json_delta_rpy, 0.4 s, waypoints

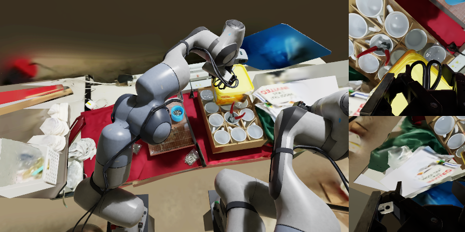R 244 -508 419, 40 -32 -86, 62 79 -1, 88. L 538 -239 276, 0 0 -100, 68 73 0, 61. Camera -123 16 1096, 51 -2 -86, -6 -100 -1

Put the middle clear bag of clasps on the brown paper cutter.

{"right": {"position": {"x": -0.1, "y": -0.2, "z": 0.1}}, "left": {"position": {"x": 18.8, "y": -29.3, "z": -18.8}, "rotation": {"roll": 1.0, "pitch": 1.0, "yaw": -0.1}, "grip": 0.26}}
